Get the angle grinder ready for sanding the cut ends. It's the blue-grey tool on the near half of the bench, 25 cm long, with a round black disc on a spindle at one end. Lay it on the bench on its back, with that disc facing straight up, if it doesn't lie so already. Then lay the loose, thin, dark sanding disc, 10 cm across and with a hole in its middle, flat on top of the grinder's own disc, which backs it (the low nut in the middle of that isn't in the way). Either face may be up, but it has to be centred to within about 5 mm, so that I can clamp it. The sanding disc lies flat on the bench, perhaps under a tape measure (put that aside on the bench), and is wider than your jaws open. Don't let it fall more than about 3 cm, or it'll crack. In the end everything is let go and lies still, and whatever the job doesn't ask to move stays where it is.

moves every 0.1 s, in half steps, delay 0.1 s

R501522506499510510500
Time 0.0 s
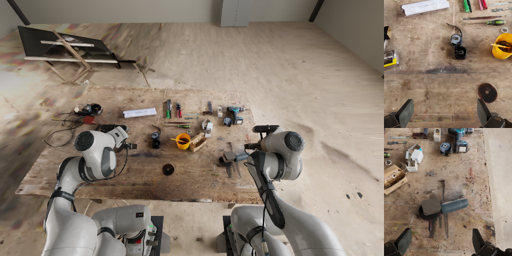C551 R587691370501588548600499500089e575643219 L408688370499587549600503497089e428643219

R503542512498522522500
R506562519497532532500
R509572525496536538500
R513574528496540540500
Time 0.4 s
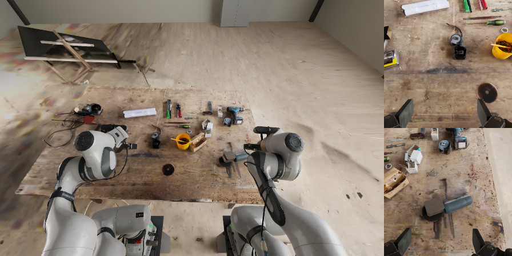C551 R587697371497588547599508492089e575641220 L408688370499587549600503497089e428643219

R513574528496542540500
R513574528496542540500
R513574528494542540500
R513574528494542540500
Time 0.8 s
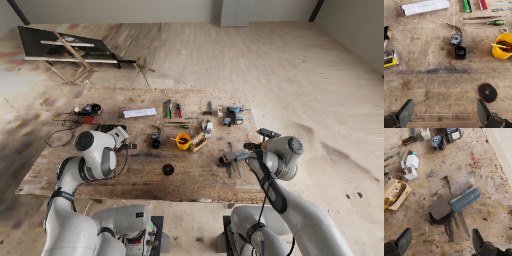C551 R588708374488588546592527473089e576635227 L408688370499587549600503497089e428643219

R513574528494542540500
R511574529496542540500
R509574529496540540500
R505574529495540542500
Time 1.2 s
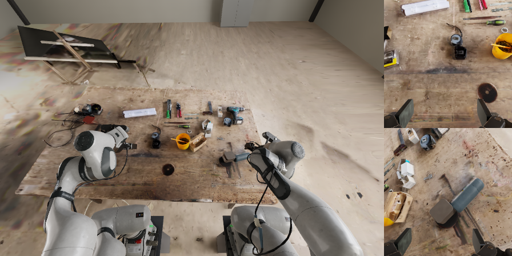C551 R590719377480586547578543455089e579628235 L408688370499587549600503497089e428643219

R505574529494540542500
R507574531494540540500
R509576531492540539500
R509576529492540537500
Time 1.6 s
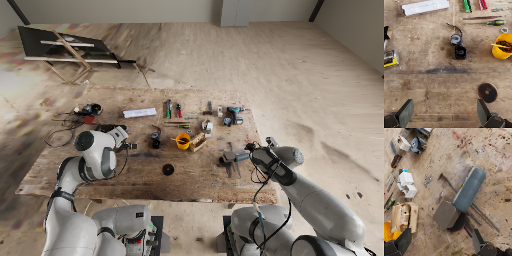C551 R590729380472582550558556441089e588624245 L408688370499587549600503497089e428643219

R511576529494540538500
R511552525495526524500
R513544526498524522500e551494572
R515536526498522520500e547500563
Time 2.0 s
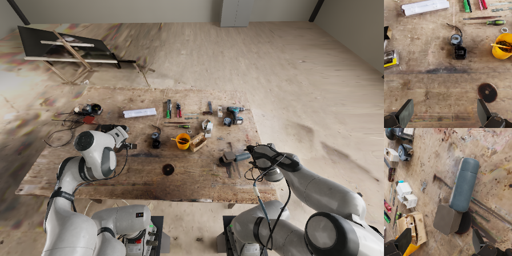C551 R590740383466578553535562430089e599622257 L408688370499587549600503497089e428643219

R517536526500522520500
R514528522498516514500
R512522519501512512500
R510516517501512510500
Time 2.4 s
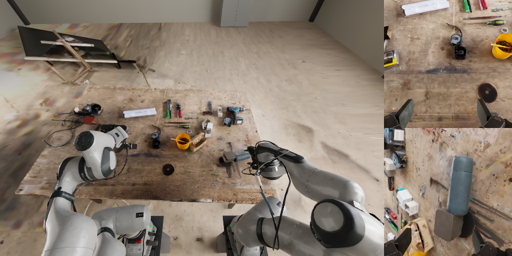C551 R591746385464576555521564426089e606623264 L408688370499587549600503497089e428643219

R510516517501512510500e533510528
R508514517501510510500e533512526
R508512517503510510500
R510512517503510508500
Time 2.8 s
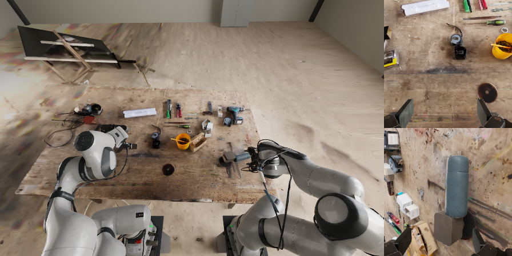C551 R592749386463575556513563424089e611624268 L408688370499587549600503497089e428643219

R508508517503510508500e539520514
R502500516505506507500e529516507
R502494514506504505500
R505492513506502503500
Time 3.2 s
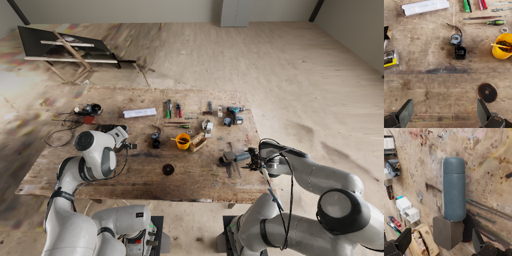C551 R592752386463574556509563423089e614625271 L408688370499587549600503497089e428643219

R505492511
R505492511
R503492510
R503492510
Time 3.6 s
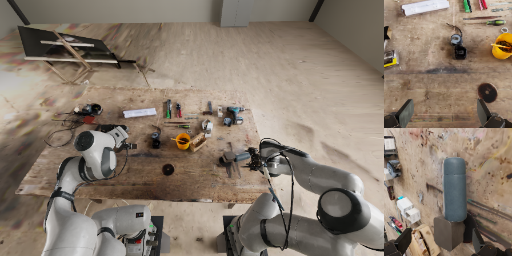C551 R592752387463574557508563423089e614626271 L408688370499587549600503497089e428643219

R501494506
R500496504
hold
hold
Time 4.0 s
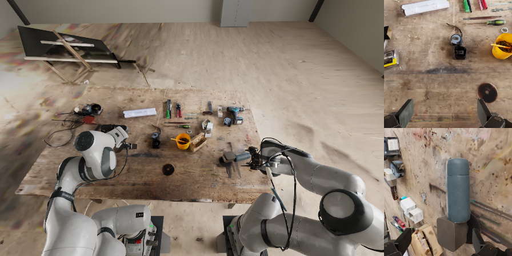C551 R593751388463572558507565424089e616627271 L408688370499587549600503497089e428643219

hold
hold
hold
R496528504
R491552509500500498500
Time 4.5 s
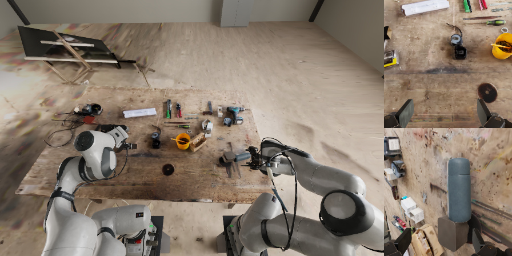C551 R593751388463572559507565424089e618628271 L408688370499587549600503497089e428643219

R482576520500498498500
R471584529
R471564531506498505500
R470552537507498507495
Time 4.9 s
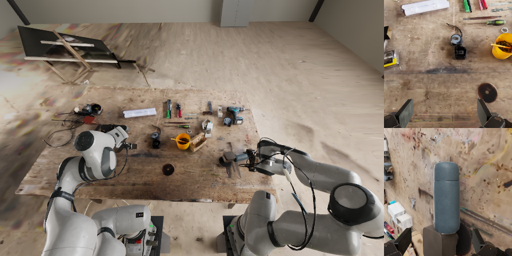C551 R592762388466576556511562422089e632639279 L408688370499587549600503497089e428643219

R477542544511500507495
R492522541512502505500
R493520544510502505500e547592515
R495516544510502503500e532570520
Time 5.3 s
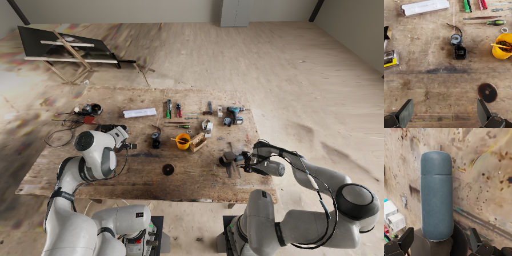C551 R587771391464575555510562422084e646658284 L408688370499587549600503497089e428643219

R499516544508502501500
R502508538506502499500
R502504536506504501494
R506502537506506501494
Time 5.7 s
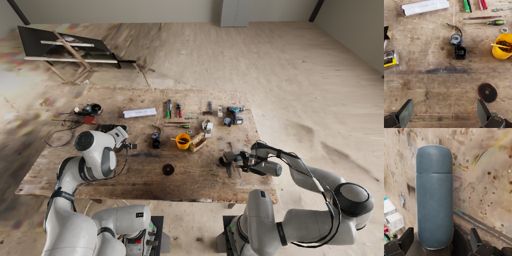C551 R585775393463574556512563424084e650666287 L408688370499587549600503497089e428643219

R508502535506506501495e504514517
R506502535504506500500e502510518
R507502533504506500500
R507502533504506500500
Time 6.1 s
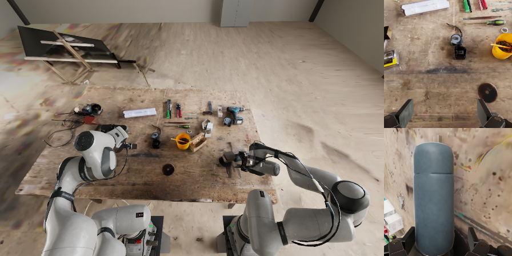C551 R584777395463574556512564424078e650669290 L408688370499587549600503497089e428643219

R509498531504506500500
R509496527504506500460e499500508
R512492523506506501460e498494502
R514490520504506500460
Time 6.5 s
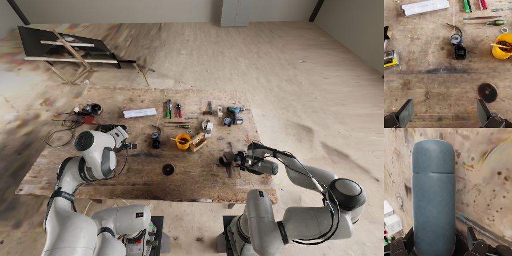C551 R583778397463574557512564424071e651671292 L408688370499587549600503497089e428643219

R513496509502504500460
R512498503500504500460
R512498503500504500460
R512498503500504500460
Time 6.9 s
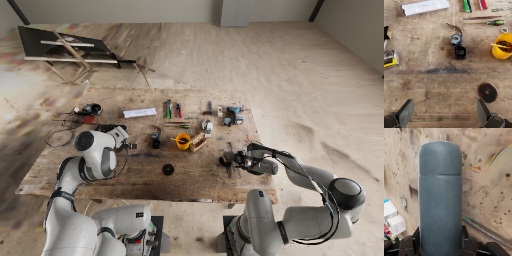C551 R583777399463573558511565425059e651671293 L408688370499587549600503497089e428643219

R512498503
R512498503
R512498503
R512498503
R512498503
R512498503
R512498503
R512498503
R512498503
R512498503
R512498503
R512498503
R512498503
R512498503
R512498503
R512498503
R512498503
R512498503
R512498503
R512484503486498497490
R512468501475490491490
R512466499465486486490
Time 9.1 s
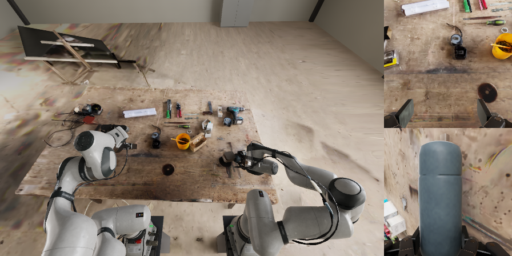C551 R583777399462573557511564424059e648667294 L408688370499587549600503497089e428643219

R514464500467486484490e267230590
R516458500462482476490e199236590
R518454498459478469490
R521448494453476467490
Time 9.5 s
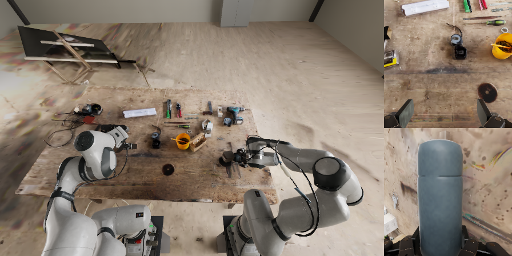C551 R582777400458580543516553417059e629643305 L408688370499587549600503497089e428643219

R523446492452472461490
R522444486452474463490
R517446488455478467490
R517452494457480471490
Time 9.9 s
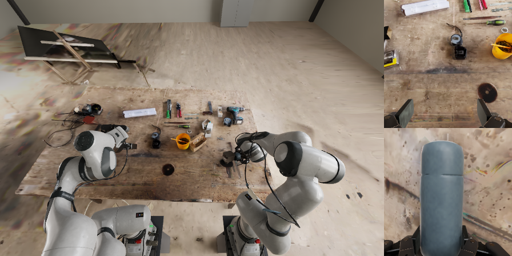C551 R583775399467593518535529411059e599626315 L408688370499587549600503497089e428643219

R516454504457480473490
R515454508457480473490
R515456512457480473490
R514456518459480471490e508520533
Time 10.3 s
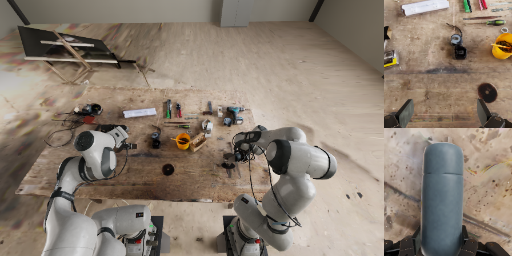C551 R584774396477597494548505412059e594626318 L408688370499587549600503497089e428643219

R514458522459480471490e516530542
R516460524459480469490
R516462524459482467490
R516462524459480467490
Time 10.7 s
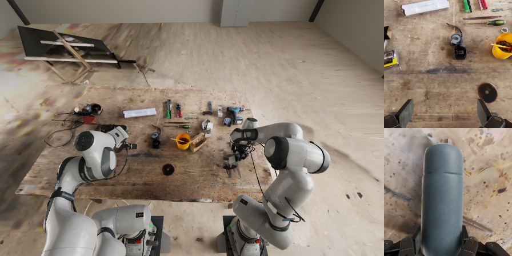C551 R584774395491596472558482420059e595630325 L408688370499587549600503497089e428643219

R518464522459480465490e513562570
R520466520457478465490e514570574
R520470520460480463490
R522474520460480463490
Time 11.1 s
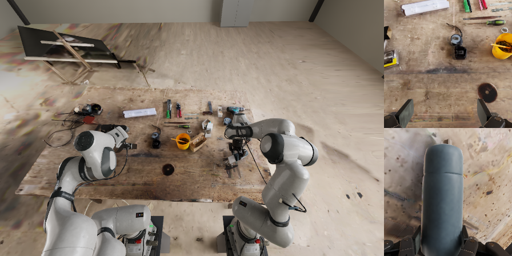C551 R584774396508588454563460433058e595639335 L408688370499587549600503497089e428643219

R522478518460480461490e497596580
R522480518460478459490e493604580
R524484519462480460490
R524486519462480462490
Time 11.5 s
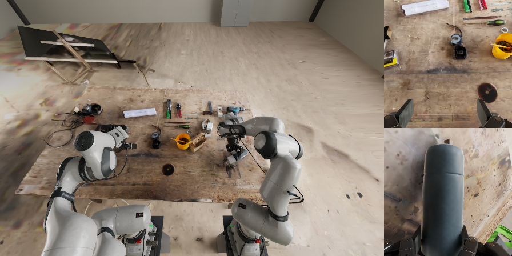C551 R584774396527576441562439451058e594650345 L408688370499587549600503497089e428643219

R524484519473488471490e486588553
R524482519482494480490e497562532
R524480519493500489490
R524480517497502494490
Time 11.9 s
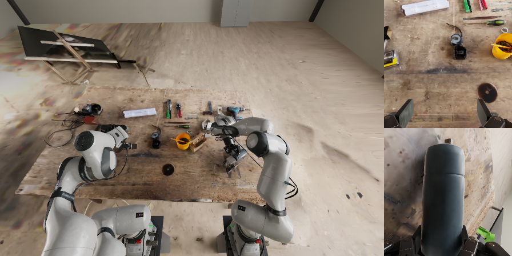C551 R584775396541563434557426464058e590661353 L408688370499587549600503497089e428643219

R524480517
R524480517
R524480517
R523480515
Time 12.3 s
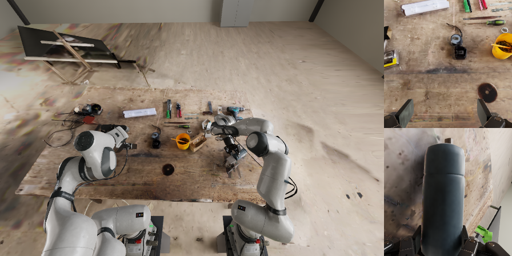C551 R585775397541562433556425465058e591664354 L408688370499587549600503497089e428643219

R513480509
R504480504
R494480499
R490480497
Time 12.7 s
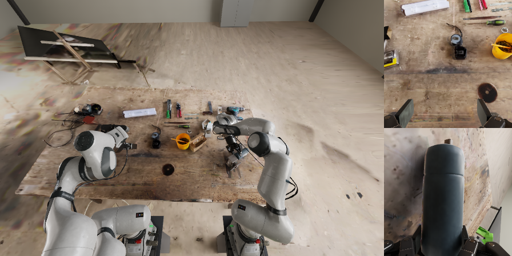C551 R588775399541562433555425464058e593665354 L408688370499587549600503497089e428643219

R488480495
R490480495
R493480493
R497480494
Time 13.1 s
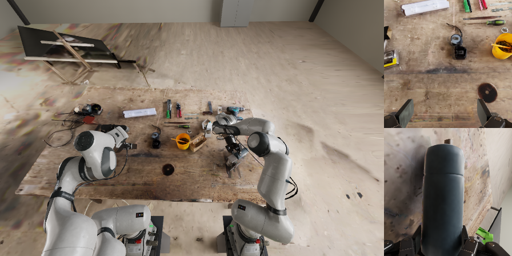C551 R587775399541562434555425464058e592665354 L408688370499587549600503497089e428643219

R501480492
R503480492
R505484494
R503488494
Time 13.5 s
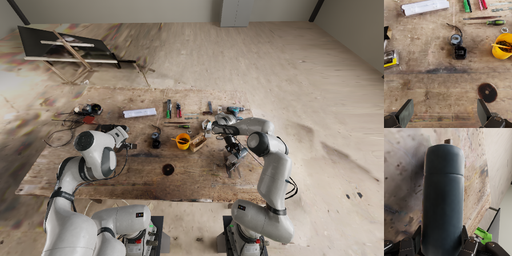C551 R587774399542561433555424465058e592665354 L408688370499587549600503497089e428643219

R499494494
R499500494
R499502494
R501504494
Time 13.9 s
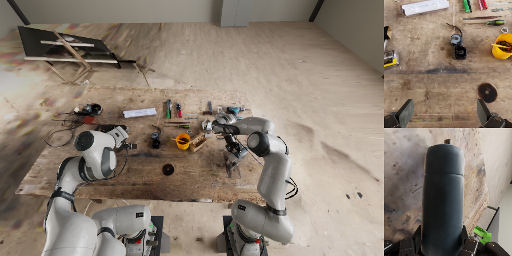C551 R587772399542561433555424465058e591664354 L408688370499587549600503497089e428643219

R502504496
R502502498
R500502500
hold
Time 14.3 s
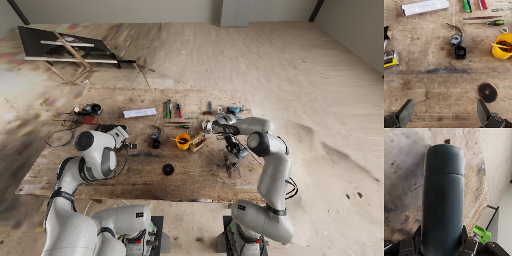C551 R587773398542561433554424465058e591664354 L408688370499587549600503497089e428643219

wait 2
R500506502498498496490
R500510502495496491490
R500514502491494487490
R500516502489494487490e502560522
R499516506491496489490e516566522
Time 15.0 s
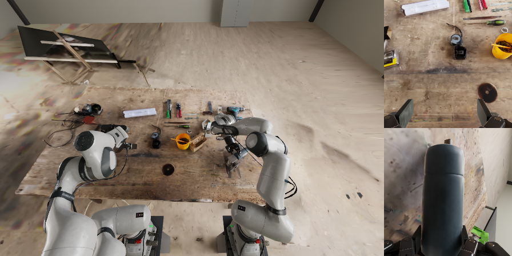C551 R587773397545558432553422467058e590664354 L408688370499587549600503497089e428643219

R503520510495500491490
R505528513
R509528511
R507522511e533556510
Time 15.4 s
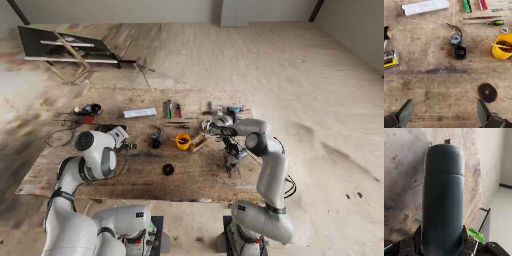C551 R586774397548555432551419471058e590668356 L408688370499587549600503497089e428643219

R505516509e531550509
R501514508
R501514508
R501512508
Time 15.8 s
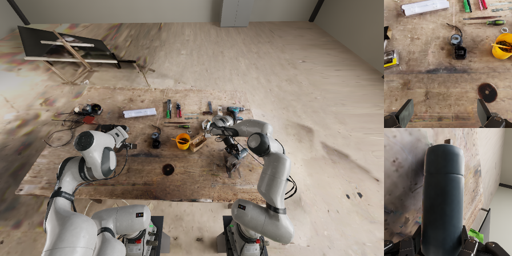C551 R587775397548555432551419471058e593671356 L408688370499587549600503497089e428643219

R499512506
R498512504
R496510500
R496506498
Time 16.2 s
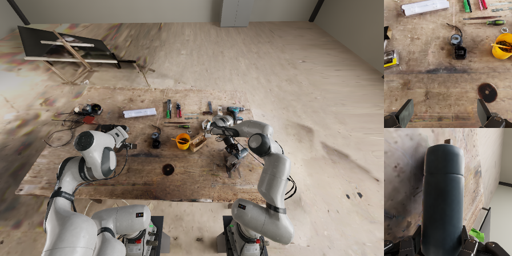C551 R587776398548554431549418470058e594674357 L408688370499587549600503497089e428643219

R496504498
R496502498
R498502498
R498502498
R498502498
R498502498
R498502498
R498502498
R498502498
R498502498
R498502498502498502523
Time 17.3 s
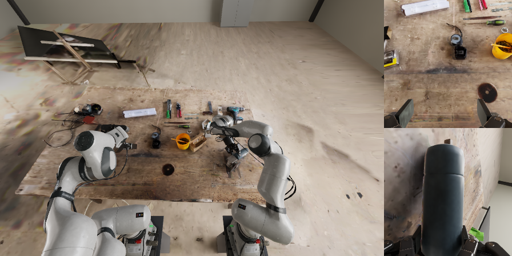C551 R587776398548554431549418470058e594675357 L408688370499587549600503497089e428643219

R498502498502498502523
R498502500502498502523
R500504500502500502515
R502508502502500502505
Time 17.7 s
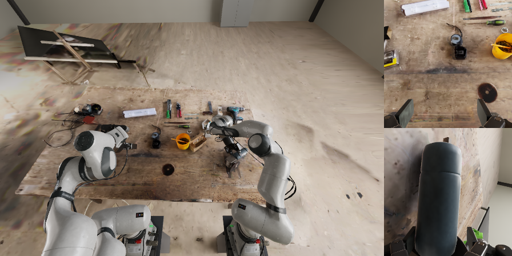C551 R587774398549554431549418471078e594675357 L408688370499587549600503497089e428643219

R502518500
R504518500
R504518500
R504518500
R504518500
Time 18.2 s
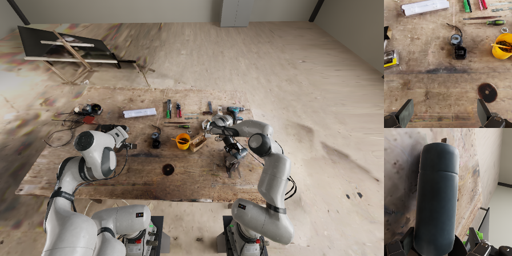C551 R587774398549554431549418471080e594674357 L408688370499587549600503497089e428643219

R502516500
R498514502
R493510505
R491506505
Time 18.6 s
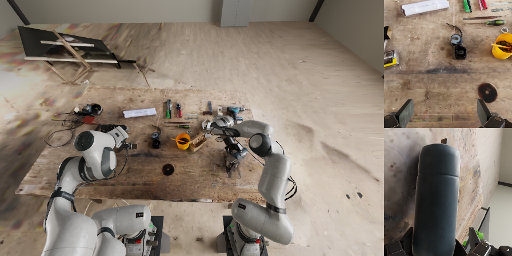C551 R588775398548554431549418470080e595674357 L408688370499587549600503497089e428643219

R484482516511504509500
R477460526520508518500
R476440532531510526506
R485426531539512528506
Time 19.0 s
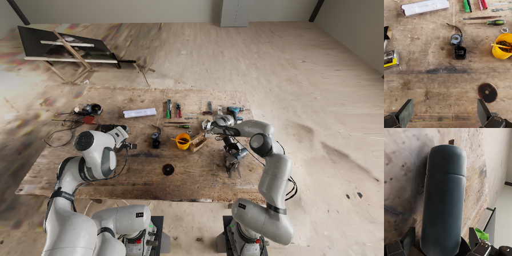C551 R585775401544560433554423466081e597672355 L408688370499587549600503497089e428643219

R498432516541514531506e597406418
R508446501541514529500e605412407
R513466487541514529500
R514482481541516529500
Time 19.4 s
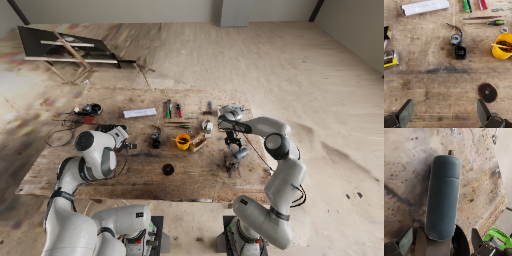C551 R584766406528579445563442449087e608661346 L408688370499587549600503497089e428643219

R513488477541516529500
R511486477541516527500
R510484479541516527500
R508482479541516527500
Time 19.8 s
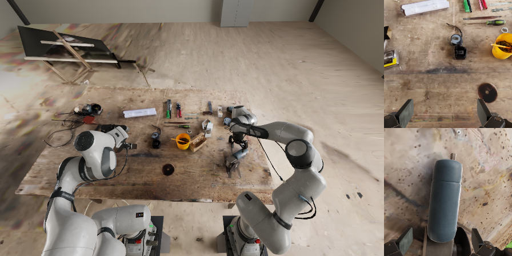C551 R586765406509592462567466434087e622654331 L408688370499587549600503497089e428643219

R508482481541516529500
R508484481541514529500
R510488481541514529500
R510490481541512529500
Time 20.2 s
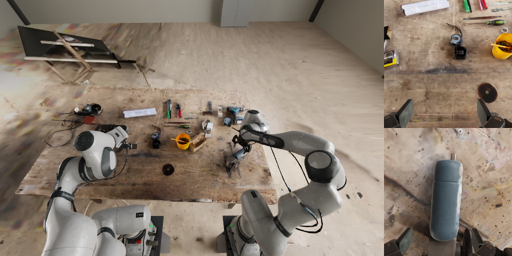C551 R588763405491598482564492424087e632650314 L408688370499587549600503497089e428643219

R510494481543510529500
R508496483543508529500
R502496484545508533500
R497494488546508535500
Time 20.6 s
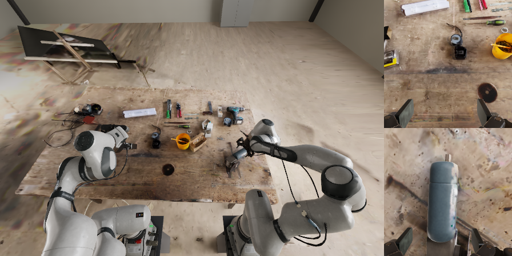C551 R591764401477597502558515420087e639650296 L408688370499587549600503497089e428643219

R495492489548508537500
R493490491548510537500
R493492491548510539500
R493492491548510539500
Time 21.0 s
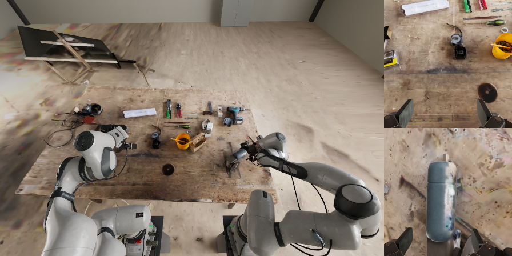C551 R593765399465592520551536422087e645656282 L408688370499587549600503497089e428643219

R490488499537506530500
R490486501535504526500
R491484505535504526500
R493486505534504522500
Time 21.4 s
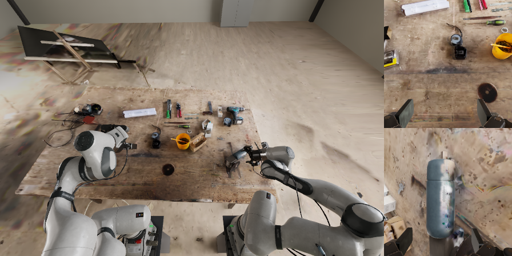C551 R593766396453579539538558428087e649668266 L408688370499587549600503497089e428643219

R498488502536506524500
R498486500537508526500
R498484502536508524500
R495482506528504517500
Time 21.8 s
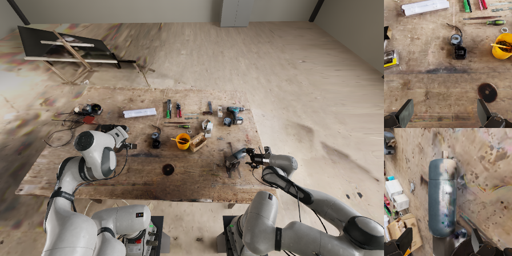C551 R594767394447568550529570435087e650679257 L408688370499587549600503497089e428643219

R493478511521502510500
R492478515515500506500
R495482513510500501500
R497488512508498499500
